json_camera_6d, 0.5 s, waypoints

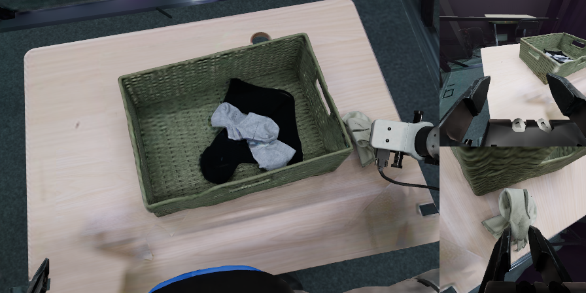R 303 -19 712, -36 -9 93, 15 -99 -4, 21. L -292 164 529, 19 -81 55, 98 15 -11, 82. Camera 734, 0 -34 -94
{"right": {"position": [0.303, -0.019, 0.712], "rotation": [-0.923, -0.121, -0.365, 0.147, -0.988, -0.044], "gripper": 0.021}, "left": {"position": [-0.292, 0.164, 0.529], "rotation": [-0.009, -0.564, -0.826, 0.982, 0.152, -0.114], "gripper": 0.082}}

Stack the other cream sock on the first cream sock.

{"right": {"position": [0.303, -0.013, 0.714], "rotation": [-0.923, -0.116, -0.368, 0.141, -0.989, -0.042], "gripper": 0.000}, "left": {"position": [-0.292, 0.164, 0.529], "rotation": [-0.008, -0.564, -0.826, 0.982, 0.152, -0.114], "gripper": 0.082}}
